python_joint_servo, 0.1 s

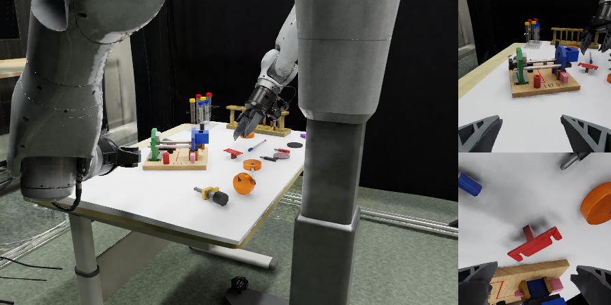R joints -3 -22 -63 -89 -97 11 -28, 309 -278 67, 25 61 -75, -66 67 33, 67. L joints 34 -39 22 -66 -69 -43 -41, 399 131 119, 25 -93 -27, -97 -26 -1, 49. Camera -139 736 389, 41 -85 -32, -90 -43 0
right.servo_j([-0.048, -0.390, -1.101, -1.554, -1.690, 0.198, -0.497])
right.gripper.move(0.067)
left.servo_j([0.586, -0.676, 0.390, -1.144, -1.198, -0.755, -0.711])
left.gripper.move(0.049)

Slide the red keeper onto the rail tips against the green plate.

right.servo_j([-0.078, -0.413, -1.109, -1.511, -1.772, 0.299, -0.501])
left.gripper.move(0.050)
